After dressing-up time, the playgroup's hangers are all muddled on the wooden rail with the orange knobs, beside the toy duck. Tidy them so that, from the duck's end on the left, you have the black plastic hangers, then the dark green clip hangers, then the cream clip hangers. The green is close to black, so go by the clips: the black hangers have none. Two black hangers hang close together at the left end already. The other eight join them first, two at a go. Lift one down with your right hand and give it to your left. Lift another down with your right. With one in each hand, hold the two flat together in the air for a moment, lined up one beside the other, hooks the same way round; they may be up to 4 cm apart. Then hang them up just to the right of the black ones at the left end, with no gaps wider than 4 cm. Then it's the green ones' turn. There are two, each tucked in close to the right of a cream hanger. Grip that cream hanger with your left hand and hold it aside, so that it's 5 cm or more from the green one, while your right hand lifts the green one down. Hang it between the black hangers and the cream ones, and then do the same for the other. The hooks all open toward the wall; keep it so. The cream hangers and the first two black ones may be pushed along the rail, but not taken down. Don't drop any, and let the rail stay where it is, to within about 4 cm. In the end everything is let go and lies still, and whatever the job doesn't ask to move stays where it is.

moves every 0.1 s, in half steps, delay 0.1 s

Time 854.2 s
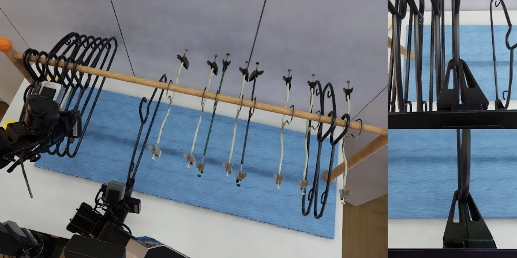C565 R456721309522540589597500476004 L426675341517567572597501477015

L501484504507498496500
L502484501505500495500
L502488500
L500490500
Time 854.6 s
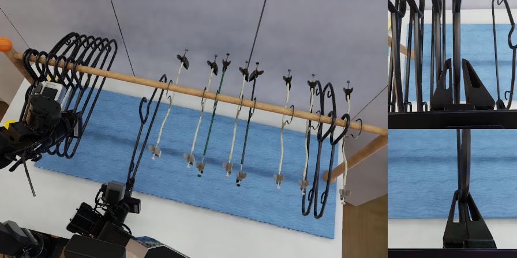C565 R456721309522540589597500476004 L426674341517566573597500477016

L497484488
L495478479
L502472465500500500512
L509468459500500500512
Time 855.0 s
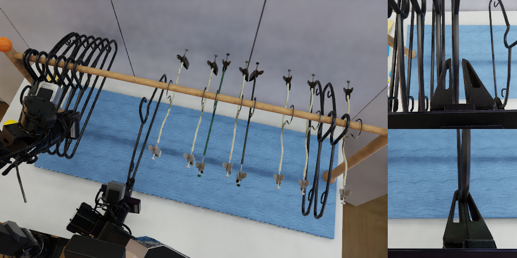C565 R456721309522540589597500476004 L425671338517565574597500477019

L543488463500502500506
L571510469
L592550470497504503500
L598572471497506505500
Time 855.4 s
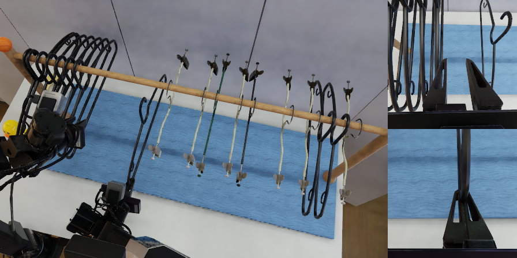C565 R456721309522540589597500476004 L433668331518564575598498478027

L592590472497506505500
L587596476497504505500
L573596479497502505500
L566594483
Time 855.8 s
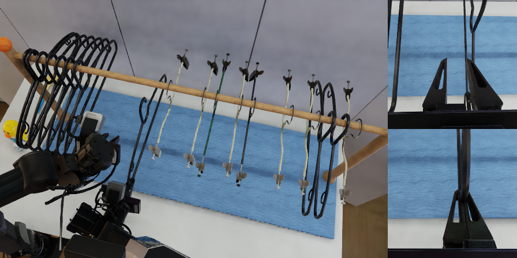C565 R456721309522540589597500476004 L451683327519565574597498477027

L546572487
L531554491
L516528496
L506512499
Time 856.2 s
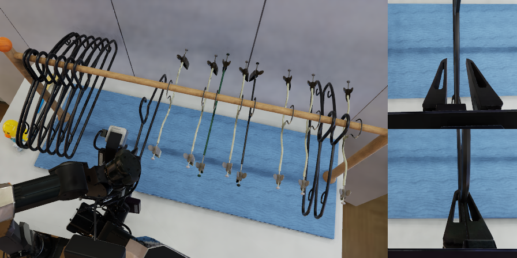C565 R456721309522540589597500476004 L459695324519566573597499476027

hold
hold
L502510508
L504516516
L506526525
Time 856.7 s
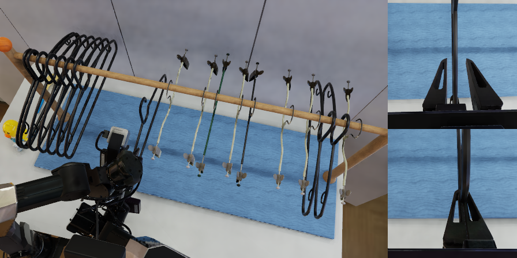C565 R456721309522540589597500476004 L460696325519565574597499476027

L506532534500498502500
L503532532
L502526526
L501514514499498502472
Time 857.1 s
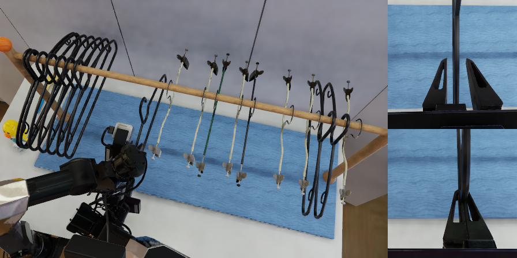C565 R456721309522540589597500476004 L461701330518565574597499477027

L499506506500498502472
L500502502500500502486
hold
hold
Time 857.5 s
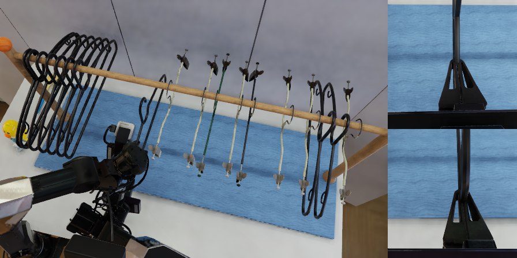C565 R456721309522540589597500476004 L461702331518565574597500477004

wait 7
R500500500500500500525
R500500500500500500525
R500502500500500500517
hold
hold
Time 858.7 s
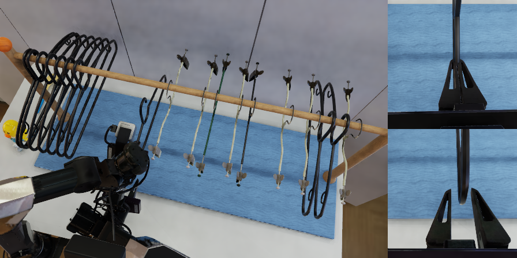C565 R456721309522539589597500476028 L461703332517565574597501477004

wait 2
R500518498
R500534498
R522534491 L488484493
R545532481 L474470486
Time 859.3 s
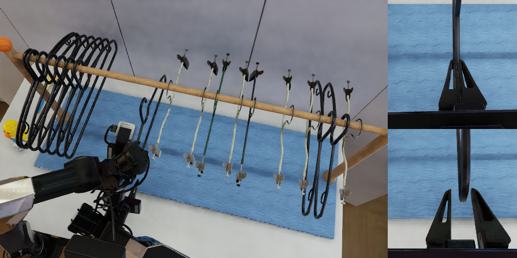C565 R457724309522539589597502476028 L461703331517566574597501477004

R569498471 L448438471
R582466464 L429414461501500496497
R594440455 L416394473501500494497
R604430451 L410388486500502492497
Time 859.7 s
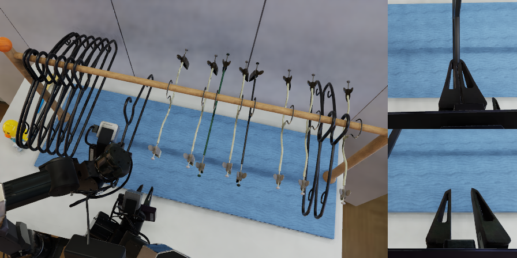C565 R469722303522539589597501476028 L450692326516566573597503477004

R612432451 L417392503503500493497
R617440454 L424398510503498495497
R624454461 L442410516
R629462464 L451420520
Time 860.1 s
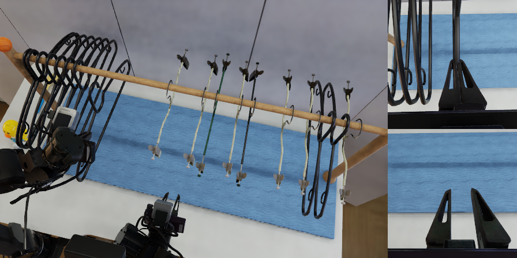C565 R491709294522539590597500476028 L434672326517566573597501476004

R634466467 L480454536
R632466467 L501482549
R628468468 L515506554
R622470469 L517512554
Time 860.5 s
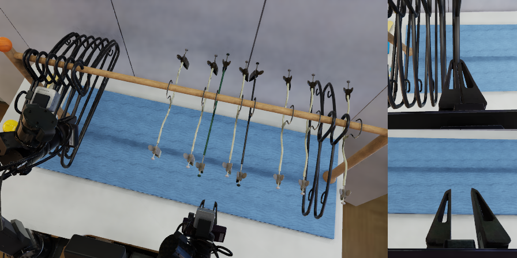C565 R519702287521540589597499478028 L430663334518565574597500476004

R611478472 L513526540
R601486474501504504500 L508538527
R595492476501506504500 L502546508
R599492475503508503500 L498538499
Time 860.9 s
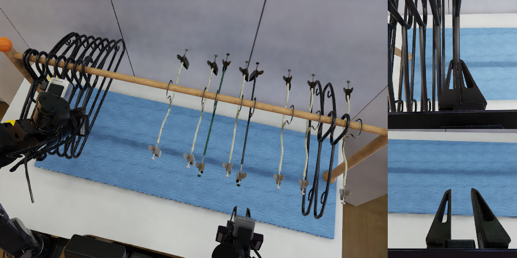C565 R537699282518541589598500480028 L432670340517566573597501477004

R601494474502508501500 L497520495
R605496473502510500500 L497512495
R612496472502512500500 L500506498
R622494469502512500500 L502506500
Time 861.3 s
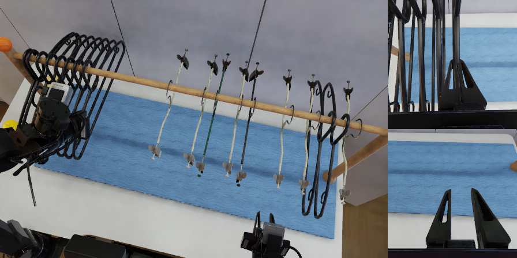C565 R549698279517540590598500481028 L431672340518564574597500477004

R616494471502512500500 L502506500
R608494471502512501500 L502506500
R577496478501512504500 L502506500
R540500488499512504500 L502506500
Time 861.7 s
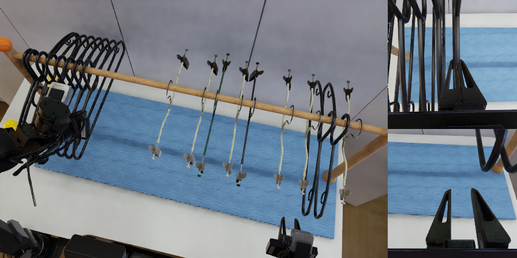C565 R565697275520539590598499479028 L431672340518564574597500477004

R506500499 L502506500
L502504500
L500504500
L500504500
L502504500
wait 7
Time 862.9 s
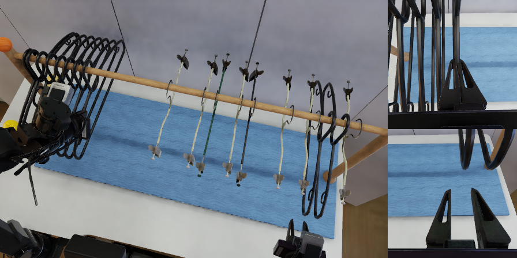C565 R568697274522540589597500476028 L432672340518565574597500477004

R502494508500498500495 L498500499500500500514
R506488515500498502495 L498500500500500500514
R510480526 L495482489503498497510
R514474534500498500500 L492462475505498495500
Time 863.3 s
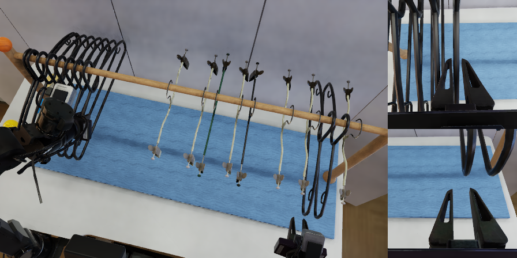C565 R568695276521540589597501477024 L432674339517567572597501476016

R510476533 L507456461505500495512
R508482527500496500500 L525454457505500495512
R505490513500498502477 L563488461503502497506
R503498505500500502477 L591522468
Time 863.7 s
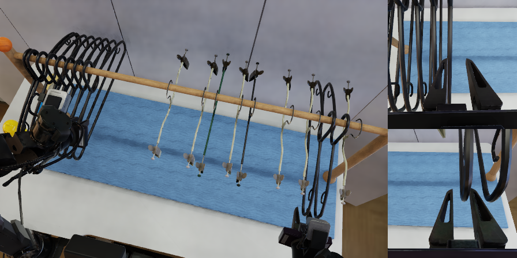C565 R570691282519539590598500479010 L435668331517565574598499478027

R502502501500502500491 L602566470
L600586470
R501492506504500501500 L577600476
R502484510508500500500 L561604481
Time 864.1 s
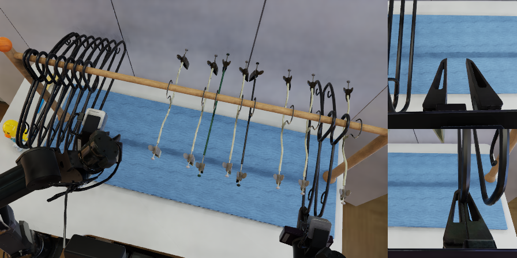C565 R570690282520538590598501478004 L454684326518566573597500477027

R502480508512500497498 L536580487
R501480504514500497498 L523552493
R497492486512500497498 L512518497
R493498471509500496498 L504498501
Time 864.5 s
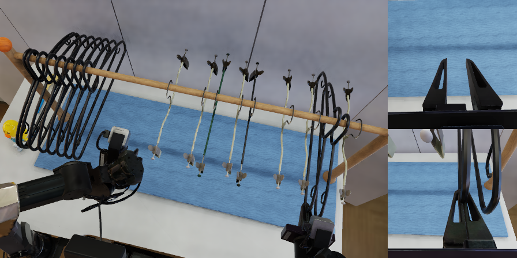C565 R570687283519532593598501479004 L459697324516567572597502476027

R494510464507502496498 L502490501
R494516464508504498498 L502488501
R496546472502504500498 L502488501
R499568480498502499498 L502488501
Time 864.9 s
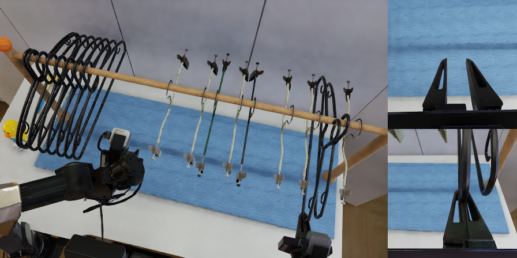C565 R569689277519526594598501480004 L459698324516567572597502476027

R497588488493502504498 L502490501
R500592492489502505498 L500492500
R500588500483500506498 L500496500
R503582503477502507498
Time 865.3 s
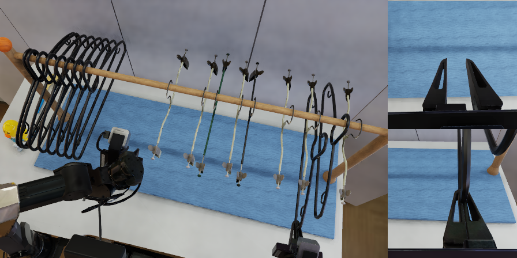C565 R569705275520531593598500479004 L459697324517566573597500477027

R490570511479500505498
R479562515481500507498
R445534519489500505498
R415510524
